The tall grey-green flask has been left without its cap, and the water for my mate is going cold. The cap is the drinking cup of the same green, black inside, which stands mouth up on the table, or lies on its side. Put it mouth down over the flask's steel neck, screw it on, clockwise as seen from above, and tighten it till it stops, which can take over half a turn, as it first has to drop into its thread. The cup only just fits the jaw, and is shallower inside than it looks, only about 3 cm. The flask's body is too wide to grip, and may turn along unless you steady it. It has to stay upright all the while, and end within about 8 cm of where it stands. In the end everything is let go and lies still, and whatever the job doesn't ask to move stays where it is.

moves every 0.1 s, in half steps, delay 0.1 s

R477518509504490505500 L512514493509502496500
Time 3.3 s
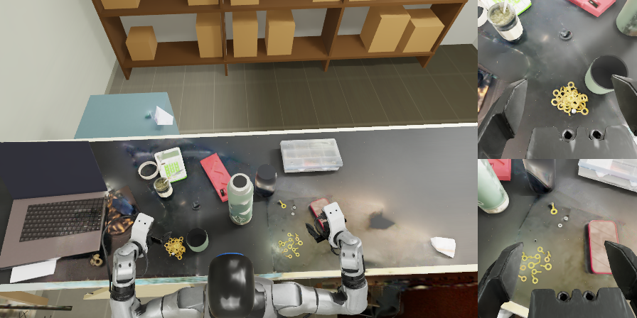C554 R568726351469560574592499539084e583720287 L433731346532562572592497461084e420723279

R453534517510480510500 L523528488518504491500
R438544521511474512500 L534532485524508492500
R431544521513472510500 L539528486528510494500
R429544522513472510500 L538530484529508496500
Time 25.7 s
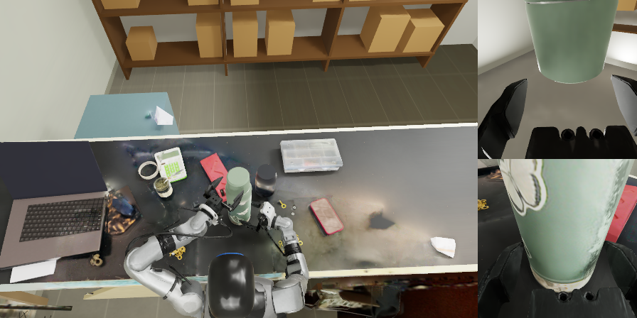C554 R505765376410514541542501591083e552752312 L497698371556499583417499556084e435689309

L513524490502458499500e550492550
L510524493502456496500e560496555
L511520494502456496500
R500500500500500500506 L511516494505460496500
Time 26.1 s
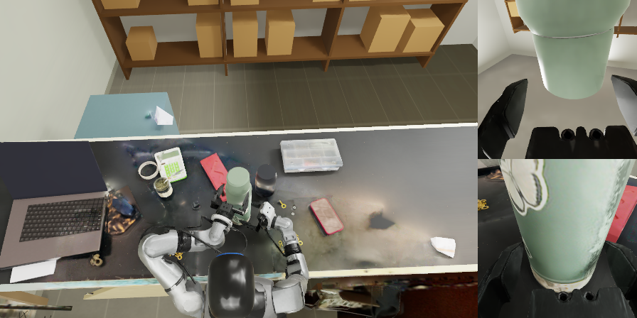C554 R505765376410514542542501591083e552753312 L500704370532500595405497532084e444687317

L500508500504470495500
L498506507504474495500
L500508507502474496500
L506510508500476497500
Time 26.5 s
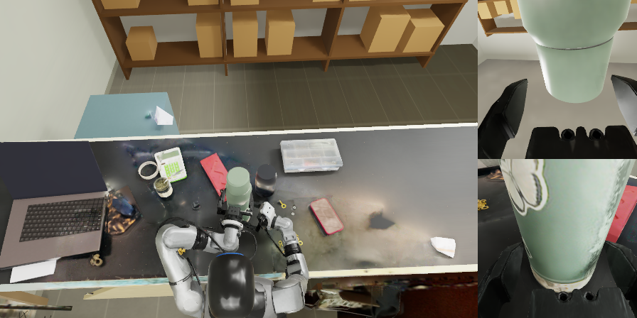C554 R505765376410514542542501591083e552753312 L501706369514498599401497514084e456686322

L500506507499478496500e548490502
L498508511499472496500e563482491
L496512515499464498500
L490512517498466497500
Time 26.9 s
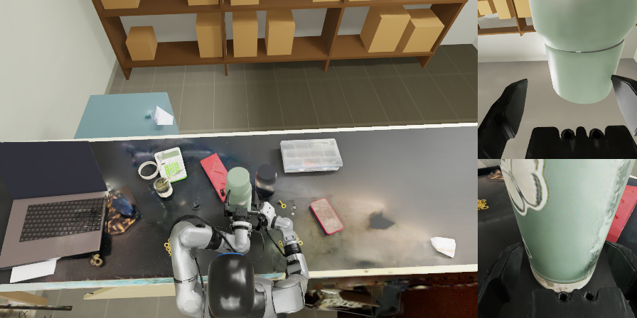C554 R505765376410514542542501591083e552753312 L504707369502496600400496502084e466684322

L483506515498478497500
L486506511498490497500
L489504506
L491504504
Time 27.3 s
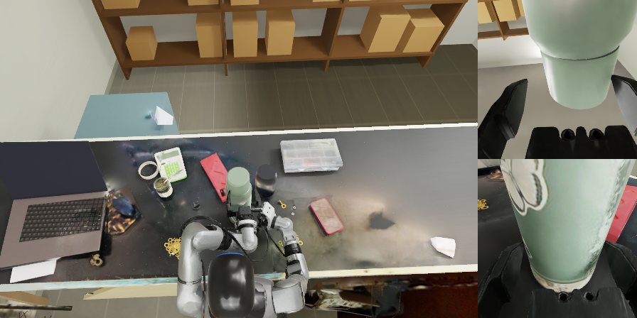C554 R505765376410514542542501591083e552753312 L504707371491497600400497491084e474683321

L492504506
L494504505
L495502504
hold
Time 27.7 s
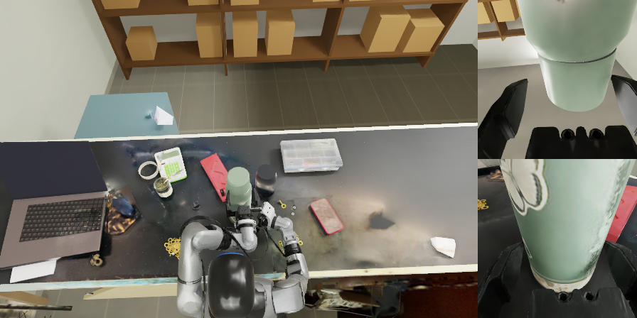C554 R505765376410514542542501591083e552753312 L503708371490497599401497490084e473683321

hold
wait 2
R500500500500500500504 L492500503
L485500506
L486502518
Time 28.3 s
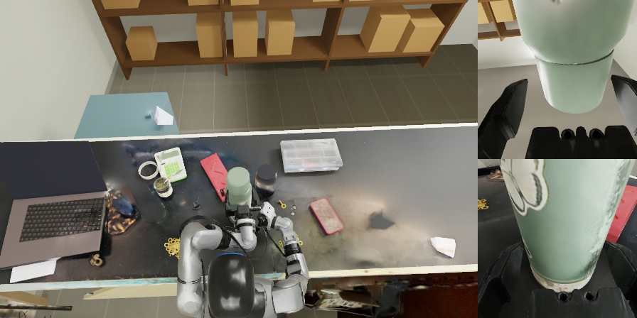C554 R505765376410514542542501591083e552753312 L501708372488497599401498488084e473683321

L495502524e505496494
L501498524e514492489
L497498522
L497502520
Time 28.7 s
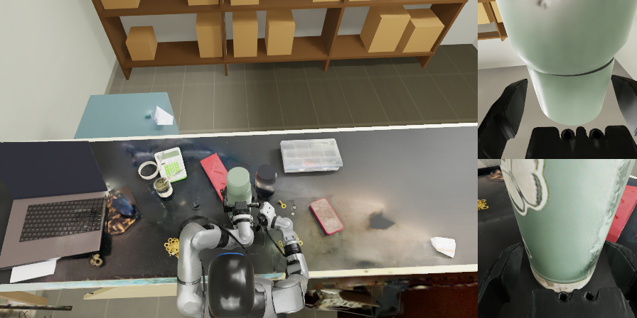C554 R505765376410514542542501591083e552753312 L501708376490497599401497490084e473683320

L499500518
L500502513
L500500510e512496493
L500500510e514494492
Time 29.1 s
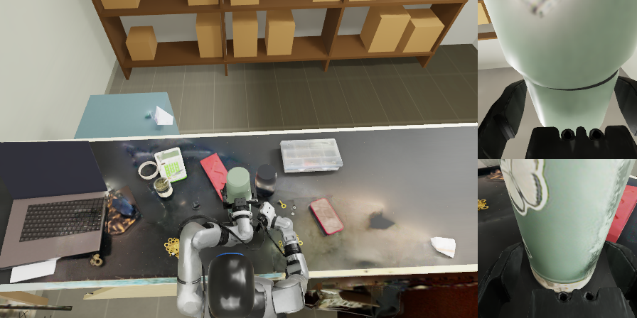C554 R505765376410514542542501591083e552753312 L500708379490498600400497490084e473683321

L498498507
L498498504
hold
hold
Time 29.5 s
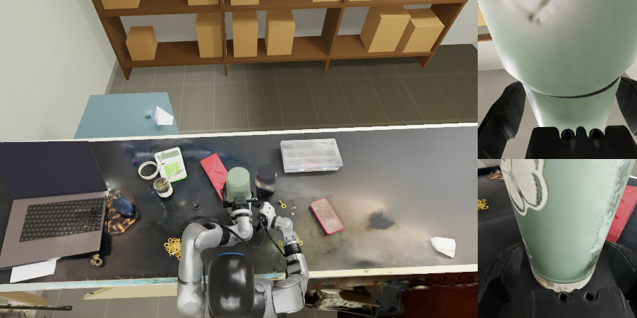C554 R505765376410514542542501591083e552753312 L500709380490498599401498490084e474683320

L502498499500498500486
L502498499500498500486
L500498500500498500489
L500498500500500500489
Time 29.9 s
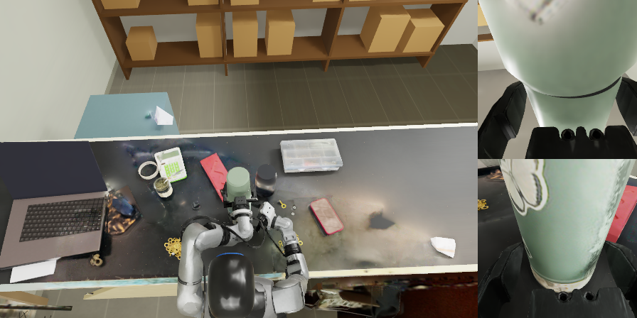C554 R505765376410514542542501591083e552753312 L500708380490498599401498490082e474682320

L500498500500500500489
L502500499500516500490
L504504499500534500490
L506504498501548502490
L512504496502552503490
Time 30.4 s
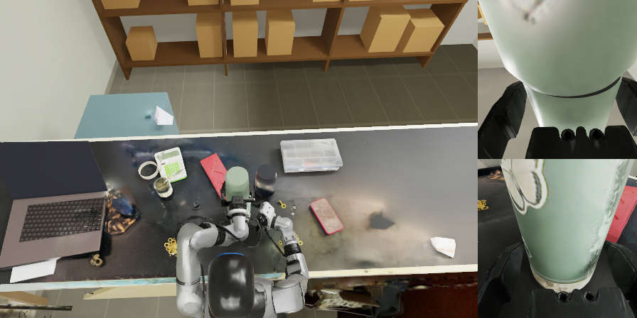C554 R504765376410514542542501591082e552753312 L499708380503499600400499503082e468682320

L514506495501554502490
L515506494501554502490e418522503
L518506491501556502490e416528500
R502500503 L525506487501558504490
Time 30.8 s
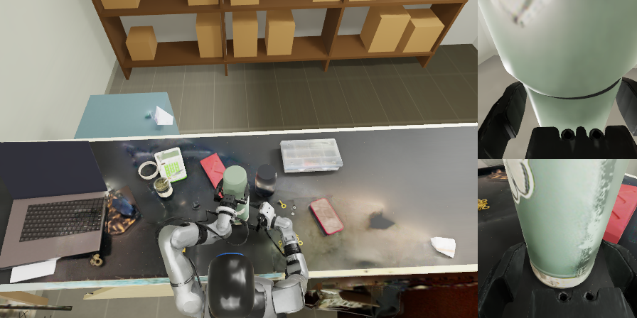C554 R504765376410514541542501591078e552753312 L498708381530497595405500530082e455684320

L531506485501558504490
L527506485500558503490
L527506485498560501490e449536495
R500498500502500499514 L527506483498560501490e456538498
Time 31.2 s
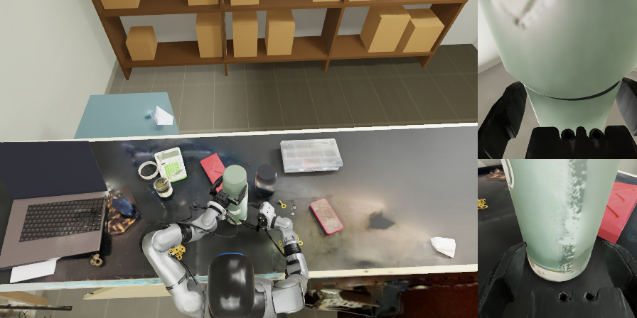C554 R505765376410514542542502591078e552753312 L499708382552497585415500553082e445688318

L529506481500544503490
R498498497500498500496 L533506478500528503490
R498498497500498500494 L527506480498516501490
L524506482498512501490
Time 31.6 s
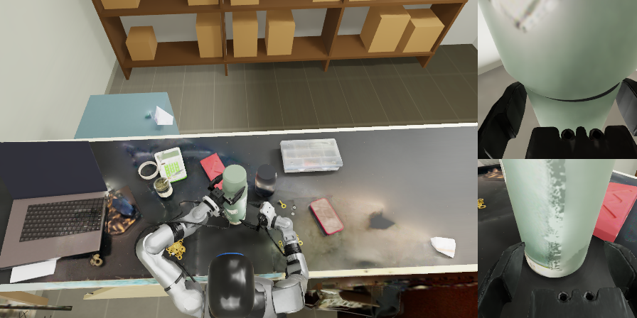C554 R505765376411515542543501590078e552753312 L499708382566497575425499567082e440692318

L523506483498512501490
L523506483498512501490
L519504486497510500490
L514504489497506500490
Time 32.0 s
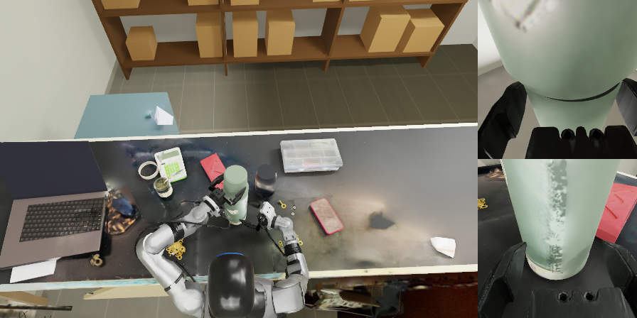C554 R505765376410515541542501591078e552752312 L500708381568497573427499568082e440692318

L513502490
L511504492
L510504493
L508504494
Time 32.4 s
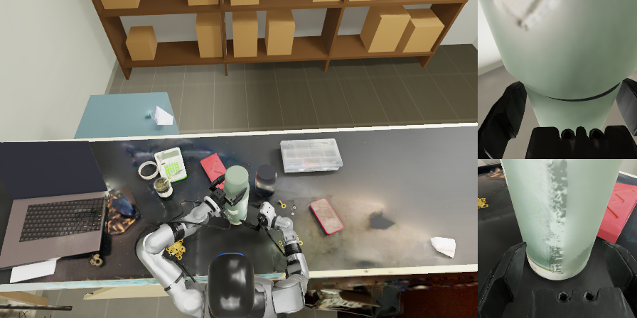C554 R505765376410515541542501591078e552753312 L501708381569497573427499569082e440692318

L506504495
L506504495
L505504496
L505504496
L505504496
L505504496
L506504495
L505504496
L505504496
R499500498500500500507 L500504497
R496500495500500500507 L493504498
R491500492 L487504500
R490498490 L481504501
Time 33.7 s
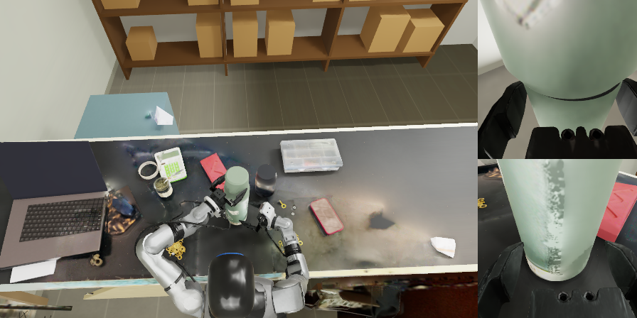C554 R504765375411515542543501590084e552753312 L501708380570497571429500570082e439692317

R486498495 L481504504
R487500500 L482502506
R488504501 L484502509
R490506503 L486504508e490510497
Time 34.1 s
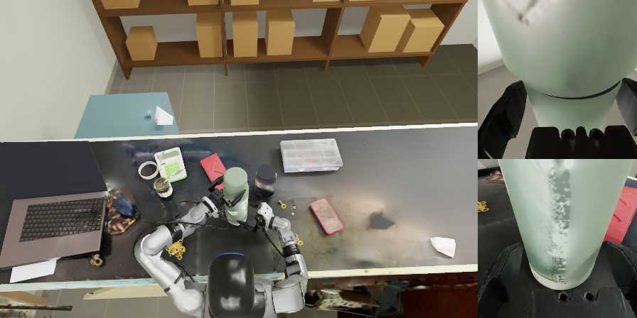C554 R502764375410514542542501591084e551753312 L500708379571497570430500571082e438693317

R488506504 L486502508e490510497
R491504504 L490502507
R491504504 L493502508
R491504504 L493502508
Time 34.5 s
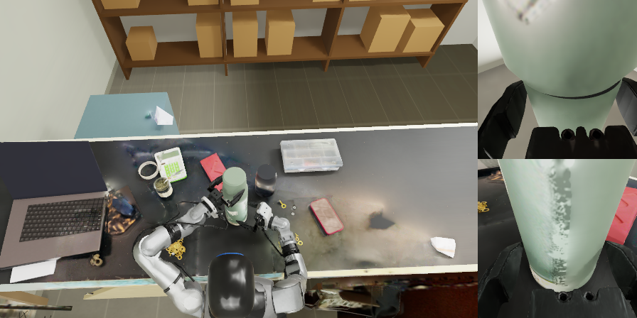C554 R502764376410514541542501591085e551753312 L499708380571497570430501571082e437694317

R491504504 L495502504
R492504503499502498494 L495502504
R492504503499502498494 L495502504
R492504503499500498494 L497500502
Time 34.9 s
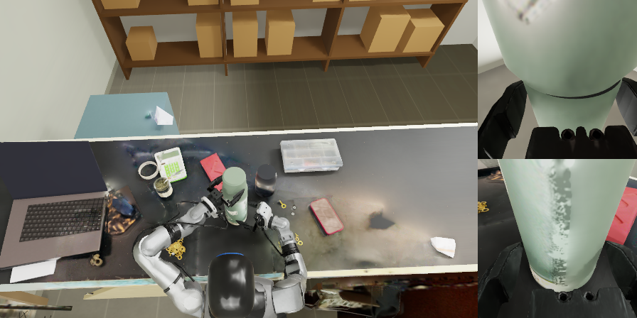C554 R501764376410514542542501591085e551753313 L499708380571497571429501571082e437694317

R492504503499500498504 L497500502
R492504503 L497502502
R494504502
R494504502
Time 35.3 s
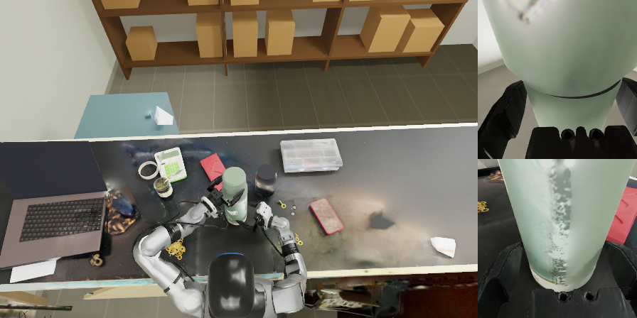C554 R501764376410514542542501591085e551753313 L499708380570497571429500570082e437694317

R494504502
R494504502
R494504502
R494504502
R494504502
R494504502
R494504502
R494504502
R494504502
R494504502
R494502502
R494504502 L500500500500516500490
R494504502 L502500499500532500490
R494504499 L502500496498544501490
R495502496 L507498492498548501490
